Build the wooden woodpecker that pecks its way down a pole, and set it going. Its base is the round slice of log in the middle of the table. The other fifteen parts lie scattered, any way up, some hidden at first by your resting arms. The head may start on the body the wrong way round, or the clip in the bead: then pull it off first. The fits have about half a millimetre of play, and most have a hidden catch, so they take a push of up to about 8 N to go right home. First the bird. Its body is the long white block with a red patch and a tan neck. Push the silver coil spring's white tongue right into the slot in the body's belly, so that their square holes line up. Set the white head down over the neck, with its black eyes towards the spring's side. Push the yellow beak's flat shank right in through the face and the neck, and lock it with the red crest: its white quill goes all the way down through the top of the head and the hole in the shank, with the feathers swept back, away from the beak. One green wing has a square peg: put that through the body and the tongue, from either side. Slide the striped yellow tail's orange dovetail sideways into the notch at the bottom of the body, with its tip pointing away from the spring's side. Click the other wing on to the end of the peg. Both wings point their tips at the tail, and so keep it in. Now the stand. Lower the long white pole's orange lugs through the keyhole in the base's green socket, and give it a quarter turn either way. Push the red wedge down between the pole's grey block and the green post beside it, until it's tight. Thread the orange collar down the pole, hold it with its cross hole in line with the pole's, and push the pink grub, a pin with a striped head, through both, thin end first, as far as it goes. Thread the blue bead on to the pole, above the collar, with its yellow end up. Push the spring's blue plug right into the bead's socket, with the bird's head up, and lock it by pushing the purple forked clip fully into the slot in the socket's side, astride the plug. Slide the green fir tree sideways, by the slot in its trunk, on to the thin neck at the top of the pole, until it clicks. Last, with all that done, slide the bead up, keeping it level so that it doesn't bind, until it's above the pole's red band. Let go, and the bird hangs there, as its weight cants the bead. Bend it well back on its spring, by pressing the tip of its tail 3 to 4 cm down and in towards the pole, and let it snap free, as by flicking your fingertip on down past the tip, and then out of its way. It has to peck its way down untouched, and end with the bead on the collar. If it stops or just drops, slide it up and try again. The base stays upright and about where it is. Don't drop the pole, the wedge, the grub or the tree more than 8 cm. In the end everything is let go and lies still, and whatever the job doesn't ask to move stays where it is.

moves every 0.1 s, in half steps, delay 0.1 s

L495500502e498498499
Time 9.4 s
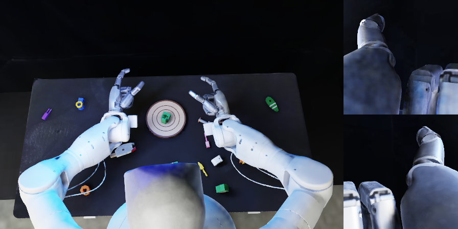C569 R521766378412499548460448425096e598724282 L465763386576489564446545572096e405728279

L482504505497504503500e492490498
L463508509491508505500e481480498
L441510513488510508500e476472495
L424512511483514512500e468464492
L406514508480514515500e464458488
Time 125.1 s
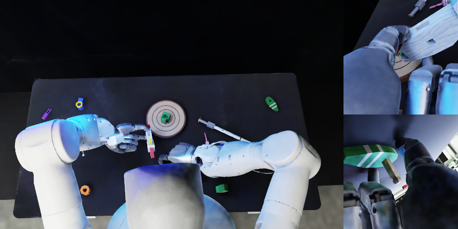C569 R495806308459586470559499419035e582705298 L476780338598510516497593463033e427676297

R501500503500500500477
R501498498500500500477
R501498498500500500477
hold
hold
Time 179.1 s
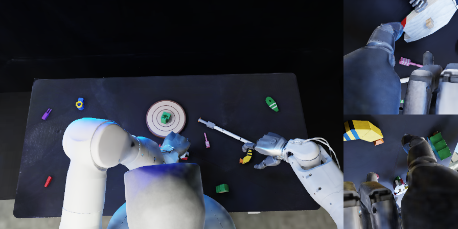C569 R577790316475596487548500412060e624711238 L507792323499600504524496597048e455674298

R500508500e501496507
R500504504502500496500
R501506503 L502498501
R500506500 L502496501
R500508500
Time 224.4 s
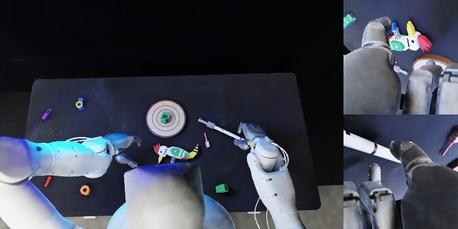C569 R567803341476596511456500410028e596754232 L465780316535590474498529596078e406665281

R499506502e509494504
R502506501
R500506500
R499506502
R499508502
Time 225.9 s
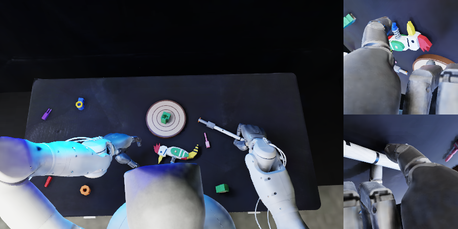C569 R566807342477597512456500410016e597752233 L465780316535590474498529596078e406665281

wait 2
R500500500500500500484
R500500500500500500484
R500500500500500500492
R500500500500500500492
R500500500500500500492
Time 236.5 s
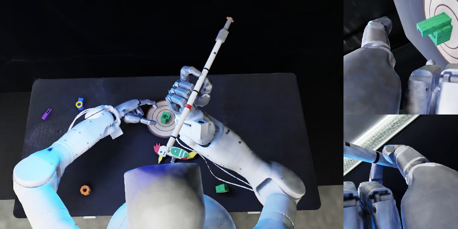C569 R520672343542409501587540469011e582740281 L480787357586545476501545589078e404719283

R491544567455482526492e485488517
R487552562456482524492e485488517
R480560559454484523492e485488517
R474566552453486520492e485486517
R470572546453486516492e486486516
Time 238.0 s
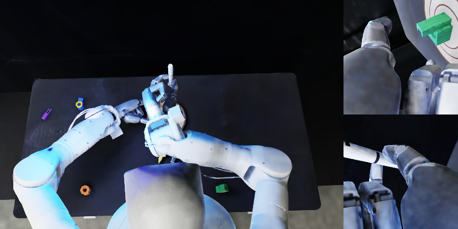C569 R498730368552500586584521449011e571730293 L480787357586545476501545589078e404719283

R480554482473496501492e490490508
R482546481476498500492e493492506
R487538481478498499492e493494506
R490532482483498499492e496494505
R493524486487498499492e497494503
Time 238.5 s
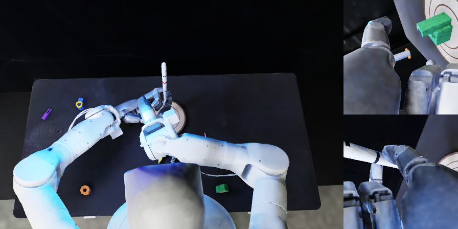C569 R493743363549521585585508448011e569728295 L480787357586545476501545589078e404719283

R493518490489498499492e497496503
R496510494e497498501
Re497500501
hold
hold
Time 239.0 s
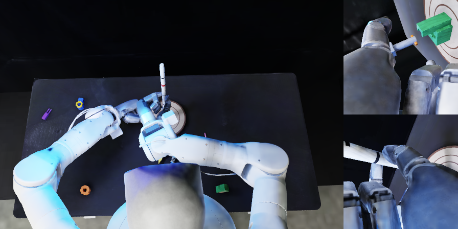C569 R492747361549526584586505449011e569727295 L480787357586545476501545589078e404719283

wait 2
R500502500
R500506500
R500508500
R500508500
R499506502e496520489
R499506502e494522489
R499510497
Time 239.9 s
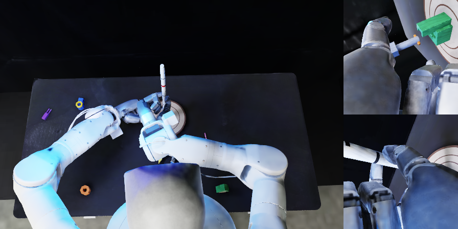C569 R492748361549525584586505449011e569730294 L480787357586545476501545589078e404719283

R500508500
R500508500
R500508500
R500504500
hold
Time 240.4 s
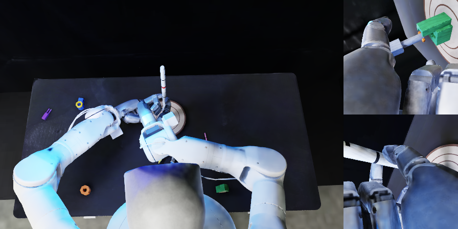C569 R492750361549526584586505449011e569732293 L480787357586545476501545589078e404719283

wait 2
R499504502500498500492
R499506502500494500492
R502508501500494500492
R502508501500494500492
R499506502500494500492
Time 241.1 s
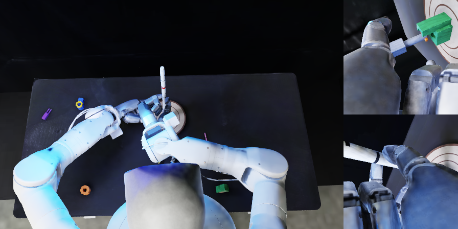C569 R492752361545525585588505452011e570732292 L480787357586545476501545589078e404719283

R499506502500494500492
R500506500500494500492
R502508501500494500492e508514488
R501508503500492500492e508516486
R500508500500494500492
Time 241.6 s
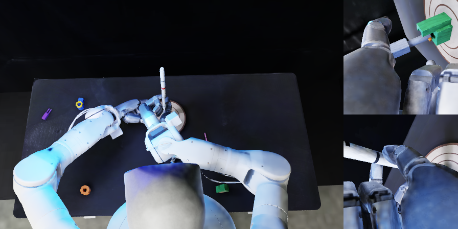C569 R492753362540525588590505458011e572734290 L480787357586545476501545589078e404719283

hold
hold
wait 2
R502500501500494500492
R502500501500488500492
R502500501500488500492
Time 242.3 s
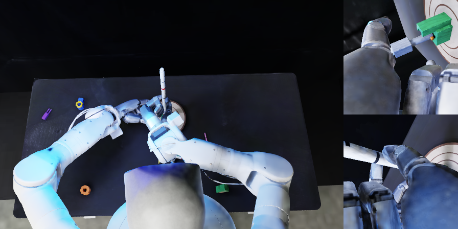C569 R492754362535525590593505462011e574735289 L480787357586545476501545589078e404719283

R502500501500488500492
R502500501498492499492
hold
hold
hold
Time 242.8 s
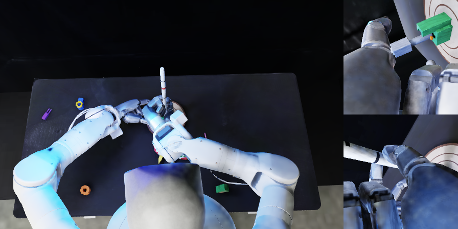C569 R492754362529525592595504469011e578735288 L480787357586545476501545589078e404719283

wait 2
R500502500500498500492
R500504500
R500506500
R500506500
R500506500
R500508500
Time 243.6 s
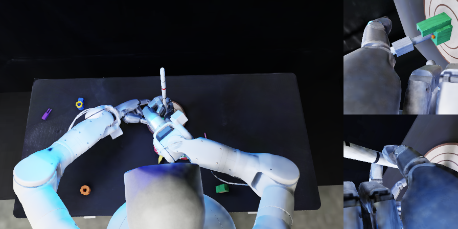C569 R492755362528525592595504470011e578735288 L480787357586545476501545589078e404719283

R500506500e498514490
R499506497e497512492
R499506497
R501506498
R501506498
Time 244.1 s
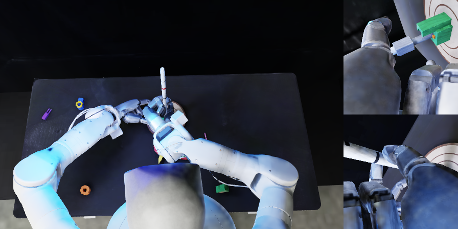C569 R492755362528525593595505470011e578736287 L480787357586545476501545589078e404719283

R499506497
R499504497
R501504498
R501504498
R500504500
R500504500
R501504498
R501504498
R501504498
R499502497500496500492
R498500499500494500492
R499500502500504500492
R501500503498512499492
R498500504500504500492
R495496502
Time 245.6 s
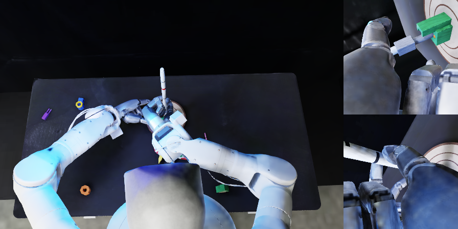C569 R492756362530526592595504468011e577736287 L480787357586545476501545589078e404719283

R497496501502490501492
R499494502502482501492
R504494502502486501492
R505496503502492501492
R502496501502504501492
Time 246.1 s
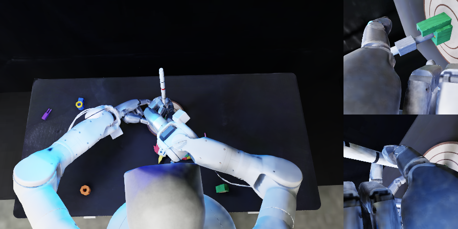C569 R492756362521526594597504477011e580736286 L480787357586545476501545589078e404719283

R499494497502514501493e480514500
R497494497503514499493e478512501
R499496497502514501493
R503496499502506501493
R504496500
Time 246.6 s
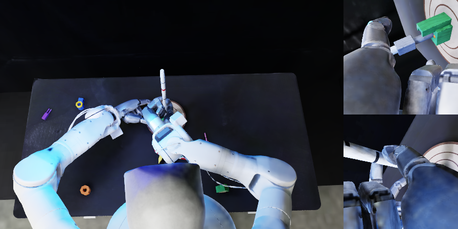C569 R492755361530525592595504468011e577738286 L480787357586545476501545589078e404719283

R504496502502490501493
R500496500502482501493
R499496502502486501493
R497496503502492501493
R497496503502504501493
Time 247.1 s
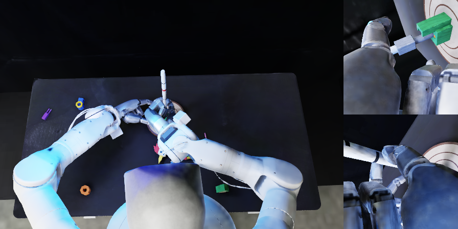C569 R493756361521525594597504477011e580737285 L480787357586545476501545589078e404719283

R499496506500512500493
R500498504500508500493
R499500502
hold
hold
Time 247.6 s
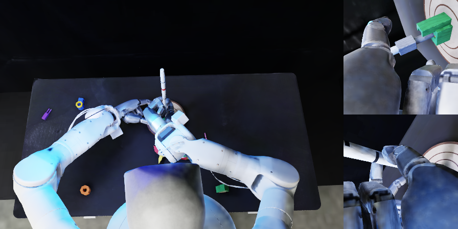C569 R492756362526526593596504473010e578737285 L480787357586545476501545589078e404719283

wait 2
R500504500
R500512500
R500516500
R500512500
R500512500
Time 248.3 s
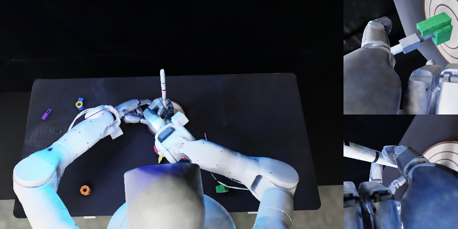C569 R492758362526525593596505472010e578738285 L480787357586545476501545589078e404719283

R500512500
R500508500
R498508499
R498508499
R500508500
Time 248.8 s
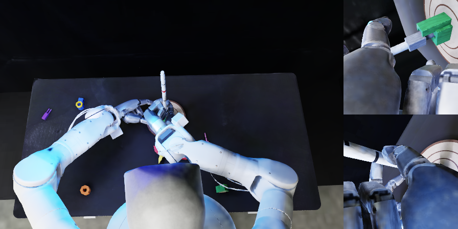C569 R492761362526525593596505472010e578739284 L480787357586545476501545589078e404719283

R500508500
R500510500
R501512498
R501514498
R501516498
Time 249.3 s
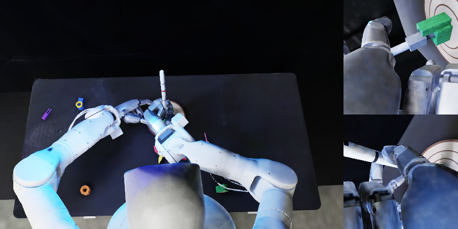C569 R492761362526524594596506472010e578740284 L480787357586545476501545589078e404719283

R502520496
R502522496e496512489
R502524496e496514489
R502526496
R502526496495500497493
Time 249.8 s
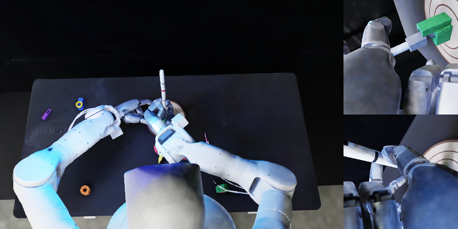C569 R492761363525522594596507473010e578741283 L480787357586545476501545589078e404719283

R502526496495500497493
R502524496495500497493
R502524496493500497493
R502524496493500497493
R502526496493500497493
R502526496493500497493
R502526496493500497493
R502526496493500497493
R502526496493500497493
R502526496493500497493
R502526496493500497493
R502526496493500497493
R502526496493500497517
R502526496493500497517
R502526496493500497511
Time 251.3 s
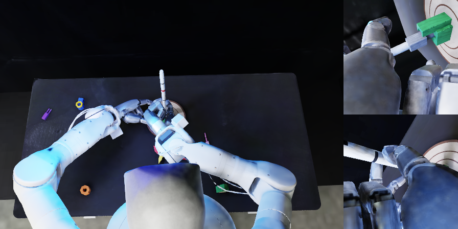C569 R492763362526524594596505472016e577741283 L480787357586545476501545589078e404719283

hold
hold
hold
hold
hold
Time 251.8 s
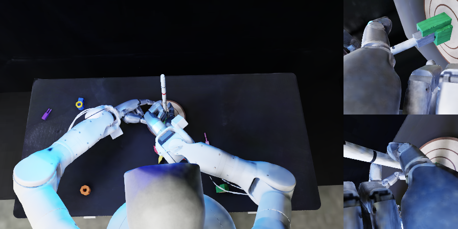C569 R492765362526525593596504472022e577742283 L480787357586545476501545589078e404719283

hold
hold
hold
R499496502497514497500
R499492502495528491500
R498494499498516495500
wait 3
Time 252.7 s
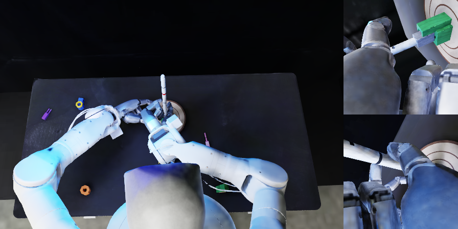C569 R492764362538526589592500461022e572741285 L480787357586545476501545589078e404719283

hold
R500502500500500500477
R500500500500500500477
R500500500500500500491
R500500500500500500491
R500500500500500500491
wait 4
R500500500500484500491
R500500500500468500491
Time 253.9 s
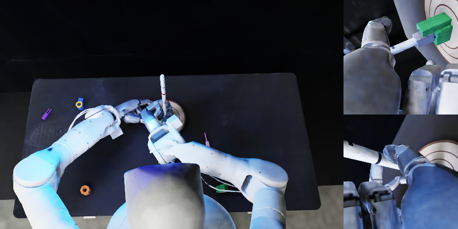C569 R492764362535526590593500464012e573741285 L480787357586545476501545589078e404719283

R503500499500466500491
R503500499500466500491
R502500501500464500491
R504500502500464500491
R504500502500464500491
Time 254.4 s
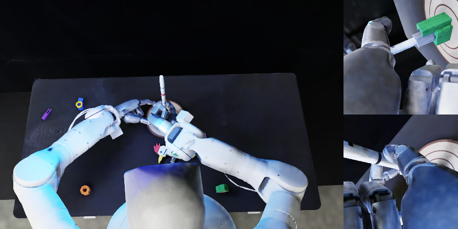C569 R492764362503526597600500497012e585737282 L480787357586545476501545589078e404719283

R502500501500464500491
R502500501500466500491e519500487
R502500501500466500491e512504488
R502502501500464500491
R502500501500464500491
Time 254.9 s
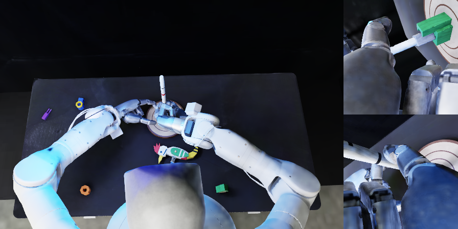C569 R492764362470525592595500531012e591735280 L480787357586545476501545589078e404719283

R502500501500482500491
Re497508497
Re495510496
hold
hold
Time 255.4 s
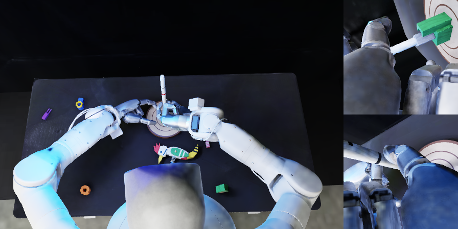C569 R492764362459525588591500542012e592733280 L480787357586545476501545589078e404719283

hold
R502500501500500500517
R502500501500500500517
R500500500500500500510
hold
hold
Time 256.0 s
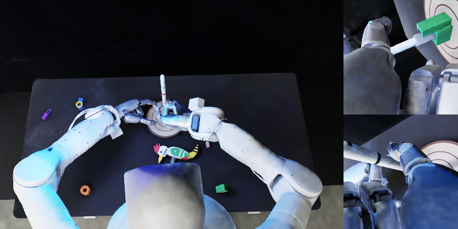C569 R492764362460526588591500542023e592734280 L480787357586545476501545589078e404719283

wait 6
R499500502500512500500
R499500502500522500500
R499500502498526499500
R500500504500528500500e482530487
R499500502500526500500e477532487
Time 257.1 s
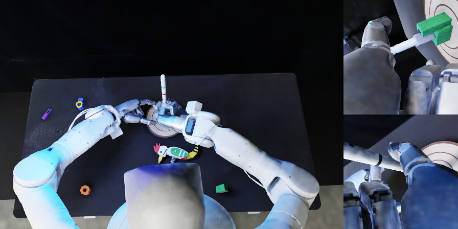C569 R492764363475526593596500526024e590736279 L480787357586545476501545589078e404719283

R500502500498526499500
R499500502500514500500
hold
hold
hold
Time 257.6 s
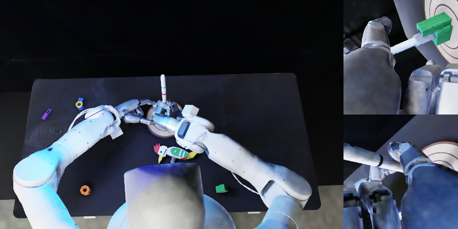C569 R492764363488526596599500513024e587741278 L480787357586545476501545589078e404719283

R500500500500500500475
R500500500500500500475
R500500500500500500491
R500500500500500500491
R500500500500500500491
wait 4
R500500500500488500491
R500500500500474500491
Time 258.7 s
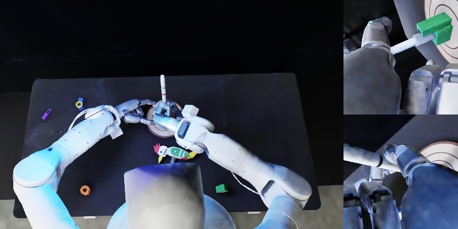C569 R492764363486526596599500515012e587740278 L480787357586545476501545589078e404719283

R500500500500468500491
R500500500500468500491
R500500500500470500492
R500500500500470500492e497498505
R500500500500468500492e494498508
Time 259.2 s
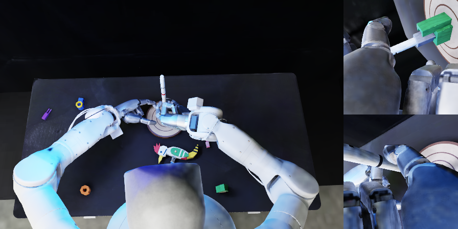C569 R492764363458526587590500543012e590735280 L480787357586545476501545589078e404719283

R500500500500468500492
R500500500500470500492
R500500500500470500492
R498500499500468500492
R498500499501468498492e497406558
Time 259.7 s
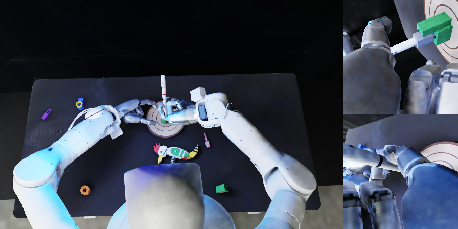C569 R491764363434525571573501568012e588732284 L480787357586545476501545589078e404719283

R500500500501482498492
hold
hold
hold
R502500501500500500528
R502500501500500500528
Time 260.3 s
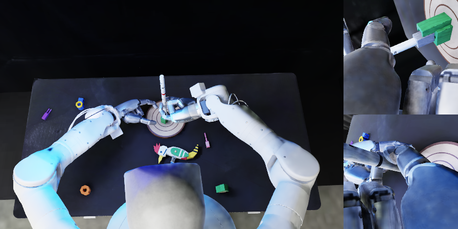C569 R491764363427525563565500576014e587722291 L480787357586545476501545589078e404719283

R500500500500500500517
hold
hold
hold
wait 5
R503500499 L492500494499498502481
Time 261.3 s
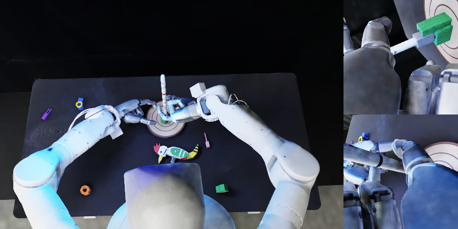C569 R491764363427525563565500576034e587721291 L480787357586545476501545589078e403719282

L482500487500496504481
R503500499 L474500486500494504494
R502498496e507470510 L474500486500492504500
R503498497e506464511 L476502485500492504500
R505496503 L476502485500494504500
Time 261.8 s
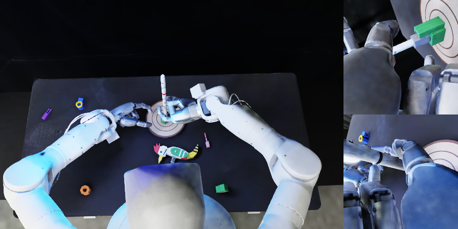C569 R492764362427526563565500576034e588719291 L475787354586548480495545589060e398717279

R503500499 L476502485500494504500
R501500498 L481502489500496504500
R503498497e505480504 L479502488500496504500
R503498497e505476504 L478500486501494503500
R504496500 L476500485500494504500
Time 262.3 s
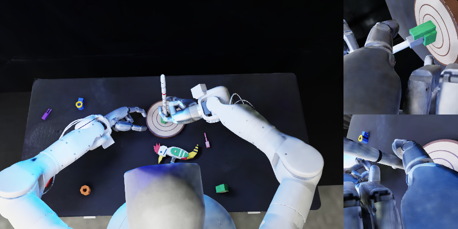C569 R492764362427526563565500576034e589715292 L469787350585551484490545589060e393715274

L474502484500494504500
R503500499 L474500486502494505500
R503500497 L476502485500494504500
R503498497 L476500485501494503500
Re503484503 L482502487
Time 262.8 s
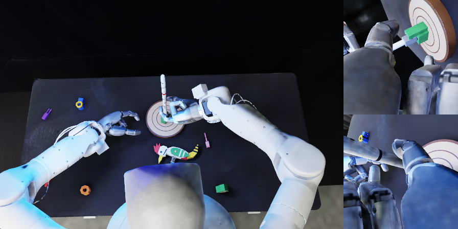C569 R493763361427525563565500576034e590714292 L463787346584554489483544588060e388712269

R503500499e503484503 L481502489500496504500
R503498499 L478500486500494504500
R503498497 L476500485500494504500
R503498497 L476500485500496504500
R504500500 L476500485501494503500
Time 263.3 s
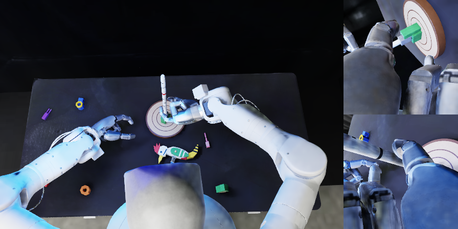C569 R493763361427525563565500576034e590712292 L458787342582557493478543588060e385710263

R503500499 L476500485501494503500
R503500497 L474502484500496504500
R503500497 L479502488500496504500
R504500500 L482500487501496503500
R504500500 L478500486501494503500
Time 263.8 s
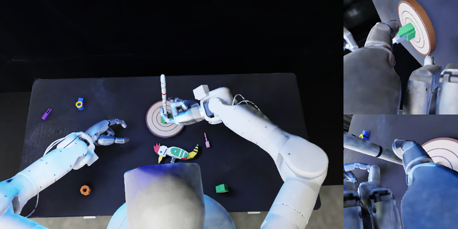C569 R494763360427525563565500576034e591712292 L452787338581559497473541587060e382708258

R503500497 L476500485500494504500
R503498497e504486502 L476500485500496504500
R505498498e504486502 L476500485500494504500
R503498499 L476500485500494504500
R503500497 L476500485501496503500
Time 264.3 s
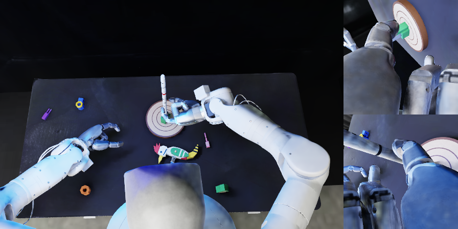C569 R495762360427525563565500576034e591710292 L446787334578562501467540585060e379706252

L482500487501496503500
L482500487499496502500
R503500499 L478500486498496504500
R503500497 L477500483500494504500
R503498497 L476500485501494503500
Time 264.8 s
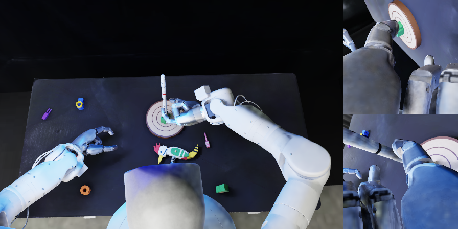C569 R495762359427525563565500576034e592710292 L440786330577564505462539584060e377704247

R503498497 L476502485501496503500
R505500498 L477500483500496504500
R504500500 L477500483500494504500
R503500499 L481500489
L482500487501496503500
